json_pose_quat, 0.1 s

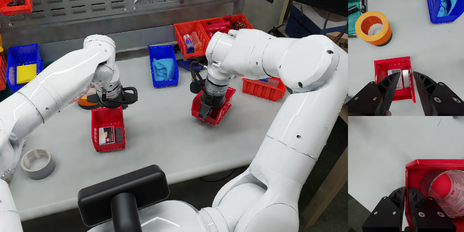R 449 -346 58, 11 7 -99, 59 -81 1, 3. L 544 -73 104, 32 -9 -94, -33 -94 -2, 28. Camera -161 17 828, 62 -26 -74, -38 -93 0
{"right": {"position": [0.449, -0.346, 0.058], "rotation": [0.018, -0.949, -0.307, -0.066], "gripper": 0.003}, "left": {"position": [0.544, -0.073, 0.104], "rotation": [0.017, 0.971, -0.168, 0.170], "gripper": 0.028}}

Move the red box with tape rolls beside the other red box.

{"right": {"position": [0.440, -0.273, 0.057], "rotation": [0.030, -0.900, -0.429, -0.066], "gripper": 0.000}, "left": {"position": [0.542, -0.051, 0.108], "rotation": [0.016, 0.951, -0.256, 0.172]}}
